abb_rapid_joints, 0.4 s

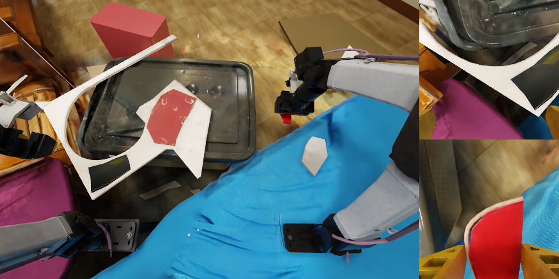R joints 6 114 76 -41 2 11, 403 -276 43, 20 -1 -98, -11 -99 -1, 43. L joints 42 84 67 -65 12 55, 228 468 146, 24 -7 -97, -23 -97 2, 90. Camera 53 -1 574, 40 1 -91, 1 -100 0
T_ROB_R: MoveAbsJ [5.6,113.5,76.3,-41.2,1.7,11.4], vmax, fine, tool0;
T_ROB_R: g_MoveTo 43.3;
T_ROB_L: MoveAbsJ [42.2,84.3,66.6,-64.8,12.5,54.7], vmax, fine, tool0;
T_ROB_L: g_MoveTo 89.6;

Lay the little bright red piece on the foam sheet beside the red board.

T_ROB_R: MoveAbsJ [13.9,114.0,80.9,-43.6,4.4,17.2], vmax, fine, tool0;
T_ROB_R: g_MoveTo 20.1;
